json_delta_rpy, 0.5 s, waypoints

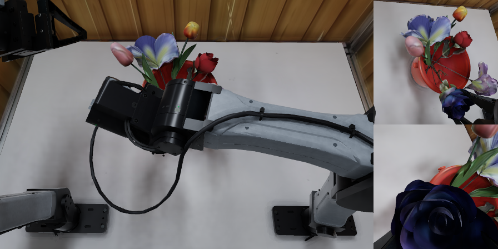R 191 91 246, 64 25 -73, 74 -45 50, 55. L 243 224 387, 49 -53 -69, -23 -84 48, 98. Camera -81 6 719, 44 1 -90, 1 -100 0

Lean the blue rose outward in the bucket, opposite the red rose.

{"right": {"position": {"x": 5.3, "y": 7.9, "z": -33.9}, "rotation": {"roll": -5.4, "pitch": -5.7, "yaw": -2.5}, "grip": 0.16}, "left": {"rotation": {"roll": -0.1, "pitch": -0.1, "yaw": -0.1}}}
